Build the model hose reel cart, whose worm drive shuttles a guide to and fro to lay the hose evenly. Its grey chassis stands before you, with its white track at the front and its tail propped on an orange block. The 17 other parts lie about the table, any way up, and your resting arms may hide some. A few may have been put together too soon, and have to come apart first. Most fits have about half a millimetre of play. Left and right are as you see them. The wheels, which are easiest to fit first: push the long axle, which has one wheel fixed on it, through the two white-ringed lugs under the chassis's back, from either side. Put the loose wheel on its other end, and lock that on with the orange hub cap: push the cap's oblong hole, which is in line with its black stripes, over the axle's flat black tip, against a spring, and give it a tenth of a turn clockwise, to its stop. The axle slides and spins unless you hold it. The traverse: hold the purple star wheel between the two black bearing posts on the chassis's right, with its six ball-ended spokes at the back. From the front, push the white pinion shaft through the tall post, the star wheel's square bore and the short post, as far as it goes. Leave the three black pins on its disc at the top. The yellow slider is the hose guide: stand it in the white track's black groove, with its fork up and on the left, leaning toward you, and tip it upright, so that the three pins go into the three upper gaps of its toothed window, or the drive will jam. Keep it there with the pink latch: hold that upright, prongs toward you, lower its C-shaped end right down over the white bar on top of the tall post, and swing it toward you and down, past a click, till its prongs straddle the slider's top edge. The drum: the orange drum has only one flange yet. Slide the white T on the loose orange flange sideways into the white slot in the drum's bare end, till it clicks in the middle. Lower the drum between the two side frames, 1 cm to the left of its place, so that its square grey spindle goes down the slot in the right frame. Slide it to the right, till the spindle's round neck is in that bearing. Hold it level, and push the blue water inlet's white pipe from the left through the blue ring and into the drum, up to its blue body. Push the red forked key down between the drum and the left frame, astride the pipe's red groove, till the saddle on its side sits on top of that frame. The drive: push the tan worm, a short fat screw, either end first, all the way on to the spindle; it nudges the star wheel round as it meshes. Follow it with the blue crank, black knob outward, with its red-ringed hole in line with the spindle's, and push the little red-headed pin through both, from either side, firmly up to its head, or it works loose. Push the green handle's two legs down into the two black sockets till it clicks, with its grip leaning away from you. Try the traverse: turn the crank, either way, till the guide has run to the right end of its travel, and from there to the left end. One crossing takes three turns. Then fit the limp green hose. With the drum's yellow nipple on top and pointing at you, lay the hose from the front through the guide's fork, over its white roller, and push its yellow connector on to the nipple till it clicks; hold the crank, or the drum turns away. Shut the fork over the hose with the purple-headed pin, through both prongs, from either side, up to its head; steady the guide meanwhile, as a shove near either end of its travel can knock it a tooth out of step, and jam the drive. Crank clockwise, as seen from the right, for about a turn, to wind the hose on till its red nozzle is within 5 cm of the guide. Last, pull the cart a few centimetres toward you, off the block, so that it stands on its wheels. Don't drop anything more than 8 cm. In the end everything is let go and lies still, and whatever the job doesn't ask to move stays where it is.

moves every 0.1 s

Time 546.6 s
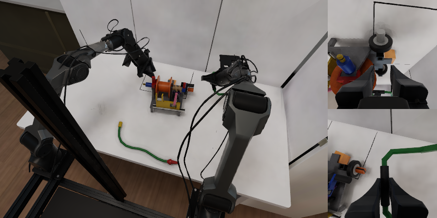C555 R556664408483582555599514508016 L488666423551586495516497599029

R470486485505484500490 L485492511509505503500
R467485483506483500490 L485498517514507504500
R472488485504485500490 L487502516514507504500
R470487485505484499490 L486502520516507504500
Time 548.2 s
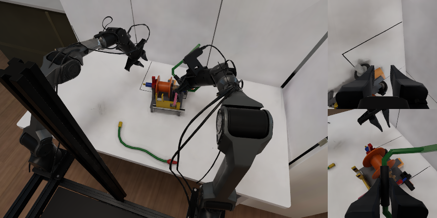C555 R515644392449567554571498570016 L476665440540587528552453572029

R459487484506484502490 L487493519517509507500
R462488484506485502490 L488492518516509507500
R461488482506484503490 L488491519516509507500
R461487481506484503490 L488490519516509507500
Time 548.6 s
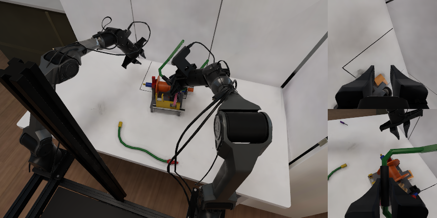C555 R503640388440563549558492581016 L473663444538585536562448558029

R464488481506485503490 L489491518515508507500
R463487479506485503490 L489490518515509507500
R463486478507484503490 L490489518516510508500
R466487479506485503490 L490489516515509507500
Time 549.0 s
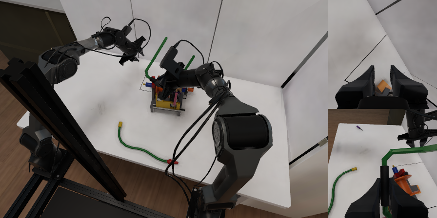C555 R493635383433559544546486588016 L471662447536583543570445546029

R477492485503490503490 L489487517517510509500
R488497492501495503490 L489486518519511510500
R495500496499498503490 L489484519520513512500
R497501497 L489483520521514512500
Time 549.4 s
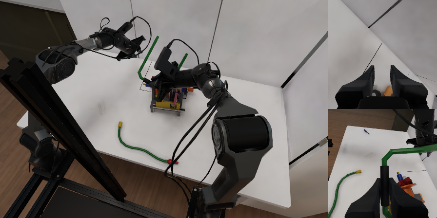C555 R487633379428556541538483591016 L469659452534577553581447525029

R498501498 L489481518521514512500
R498501498 L490481517521514513500
R499501498 L491480516521514513500
R500502499 L492480516521514513500
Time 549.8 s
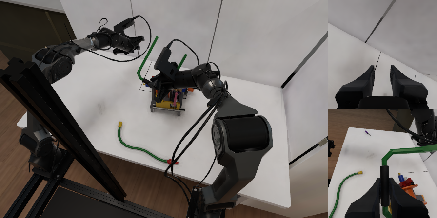C555 R486633379427555540538484591016 L466655456534570562590456501029

L493480514520514513500
L494479513520514513500
L494479512520514514500
L495478511520513514500
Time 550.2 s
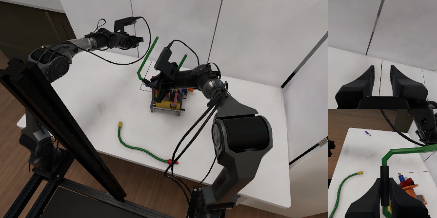C555 R487633379427555540538485591016 L465651459535563569593470480029

L496478510520513514500
L497478509520513514500
L498479507520514514500
L498478506520514514500
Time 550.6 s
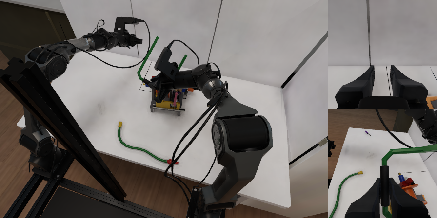C555 R487633379427555540538485591016 L464646460537555575592489462029

L499478505520514514500
L500478504520513514500
L501478503520513514500
L501479502520513514500
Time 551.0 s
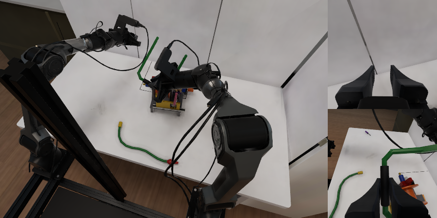C555 R487633379427555540538485591016 L464641461541546579585512449029

L502479500520513514500
L503479499520513514500
L504480497520513514500
L504480496520513514500
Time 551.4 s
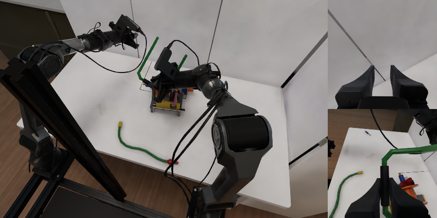C555 R487633379427555540538485591016 L465637461547538579572536440029

L504480496519512513500
L505480495519512512500
L505480494519512512500
L506481492520513513500
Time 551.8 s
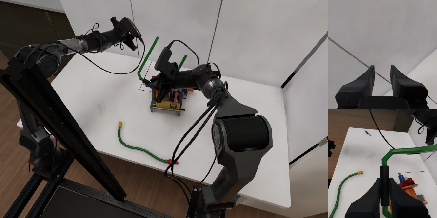C555 R487633379427555540538485591016 L467632459553531579557556440029

L506483491520513513500
L506483490520513513500
L507484488520513513500
L507484487520513513500
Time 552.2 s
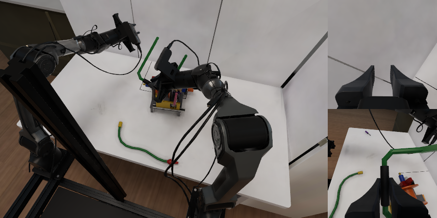C555 R487633379427555540538485591016 L469628456560524576539575446029

L507484486520513513500
L507485485520513512500
L507486483520513512500
L508487482520513512500
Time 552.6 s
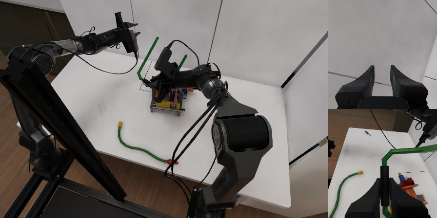C555 R487633379427555540538485591016 L472625451568518571520589458029

L508488481520513511500
L508488481520513511500
L507489479520513511500
L507490478520513511500
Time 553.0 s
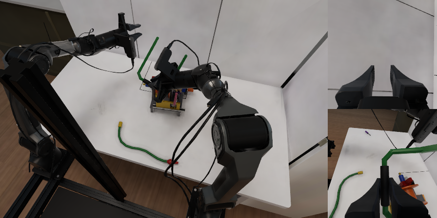C555 R487633379427555540538485591016 L475622445576513564503597476029

L507491477520514510500
L507492476520514510500
L506493474520514510496
L506494473520514509500
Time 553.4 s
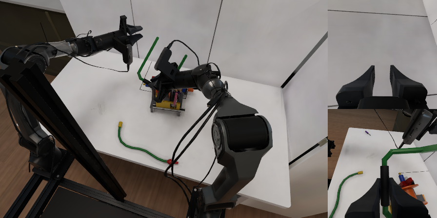C555 R487633379427555540538485591016 L477620438583510554490599497027

L505495472520514509500
L505495471521514508500
L504496470521514508500
L504496469521515507500
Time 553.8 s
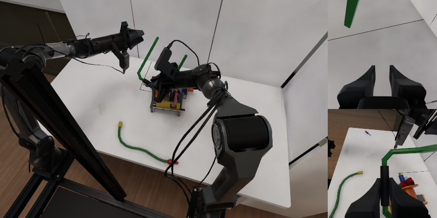C555 R487633379427555540538485591016 L479619429590508543482596521026

L503497468520515507500
L502498468520515507500
L501499468519514506500
L500500471517513505500
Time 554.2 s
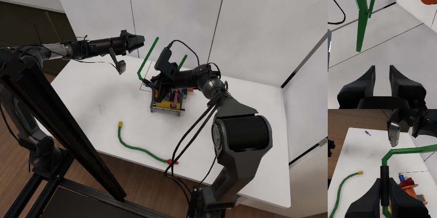C555 R487633379427555540538485591016 L481618421595507531480589541026

L500500475514511503500
L499499484509507502500
L498499487507506501500
L498499488506505501500
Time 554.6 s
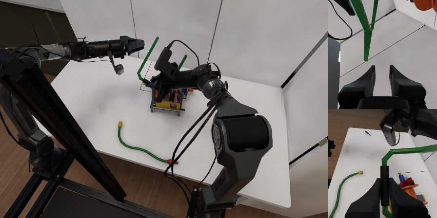C555 R487633379427555540538485591016 L481618414597507523482582554026

L498500488506506501500
L498500488506506501500
L498500488506505501500
L498500488506505501500
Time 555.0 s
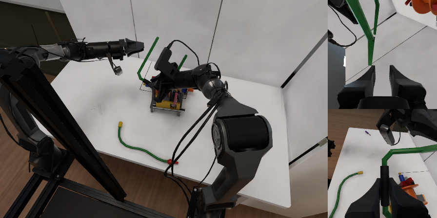C555 R487633379427555540538485591016 L481618411598507518483578560026

L498500489505505501500
L498500492504504500500
L498500495502502500500
L498500497
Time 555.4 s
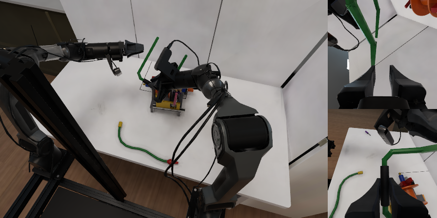C555 R487633379427555540538485591016 L481618409599507515485576564026

L499499498
L498499499
L498499499
hold
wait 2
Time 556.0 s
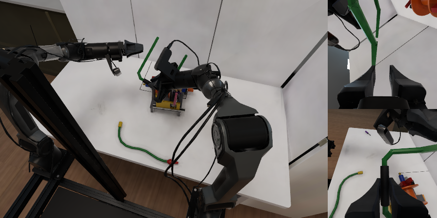C555 R487633379427555540538485591016 L480618409599507515485575564026

hold
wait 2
L500500496503502500500
L500501492505504501500
L499501490506505501500
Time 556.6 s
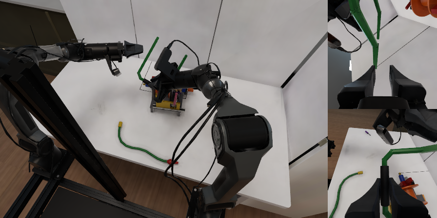C555 R487633379427555540538485591016 L480618407599507513487573567026

L499501489505505501500
L499501490505504501500
L500501491505504501500
L500501491505504501500
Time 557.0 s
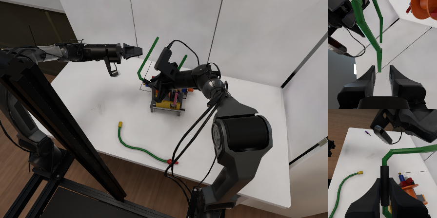C555 R487633379427555540538485591016 L480618404599507508489569571026

L500501494503502500500
L500500497
hold
hold
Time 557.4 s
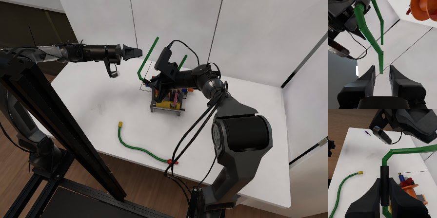C555 R487633379427555540538485591016 L480618403600507507490568573026

hold
L506500499
L511500498499499500500
L514501497
L515502499
L513502502
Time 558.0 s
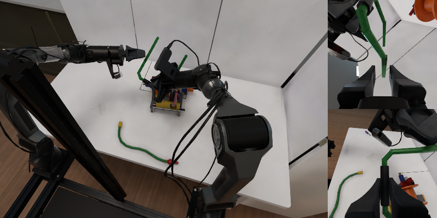C555 R487633379427555540538485591016 L483618401600507506491568573026

L513502503
L513502504
L513502505
L512502505
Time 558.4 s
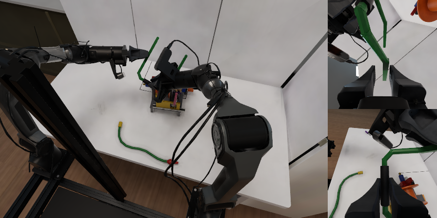C555 R487633379427555540538485591016 L486618401600507506491568573026

L509502505
L507502505
L505502505
L504502505
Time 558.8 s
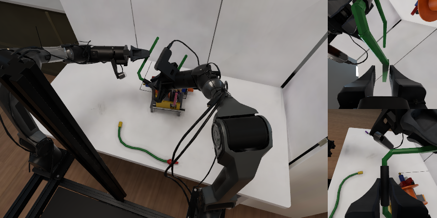C555 R487633379427555540538485591016 L487618401600507507490568573026

L504502504500499501475
L504502504500499501475
L504501503500499501489
L503499501500500500491
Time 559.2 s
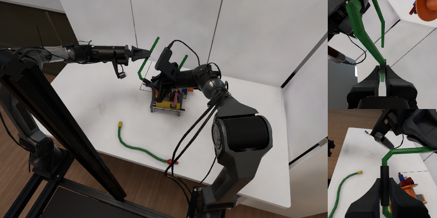C555 R487633379427555540538485591016 L488619402599508507489568573010

L502500500500500500491
L501500500499500500491
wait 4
R499500500500500500514
R499500500500500500509
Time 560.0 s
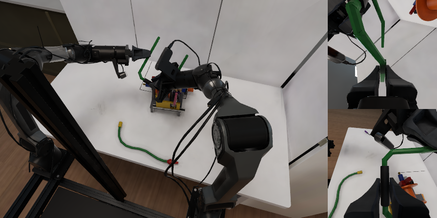C555 R487633379427555540538485591021 L488619402599508507489568572010

R499500500500500500506
hold
L498499501
L499499501
hold
R509495497
R517489493
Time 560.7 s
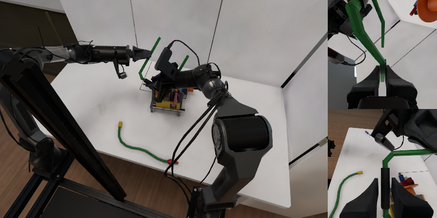C555 R487633379427555540538485591024 L488619402599508507489569572010

R522484489
R524482485
R516488488
R508495491
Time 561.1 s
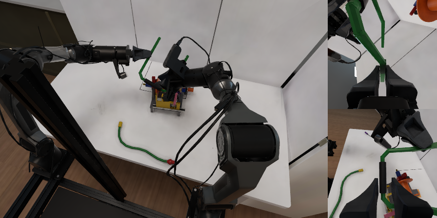C555 R494628376427555541539485591024 L488619402599508507489568572010

R503499495
R502500496
R502500496
R502499496
R502499497
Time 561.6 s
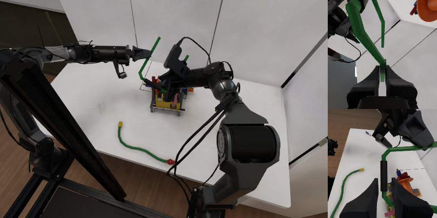C555 R494628375427555540538485591024 L488619402599508507489568572010

R501499498
hold
hold
hold
L501490512500493496491
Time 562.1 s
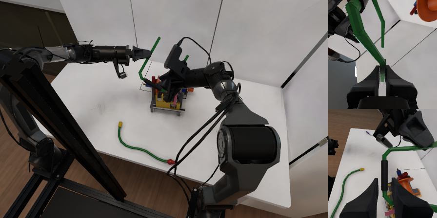C555 R494628375427555540538485591024 L488619402599508508489568572010

L503479523499486492491
L503481523499487493491
L503479526498485492491
L502477528497483492491
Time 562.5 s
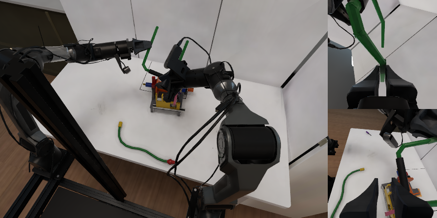C555 R494628375427555540538485591024 L489613409598500520486570570010

R511510507496506498500 L500477532495480491491
R521519514493512496500 L498478534494479491491
R520518514493512497500 L498484523495485493491
R524522518492514496506 L496486521494485494491
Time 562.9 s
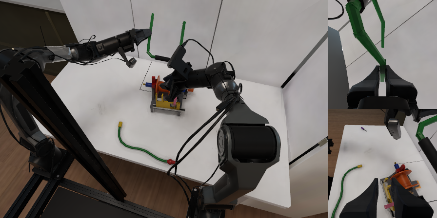C555 R498630376431559542544489589024 L488607420591493541479576562010

R528525520491516496506 L495488522492484493491
R522521517493513497500 L496490516493488495491
R525521519493514496500 L495491516491488495491
R528523521492515496500 L494493517489487494491
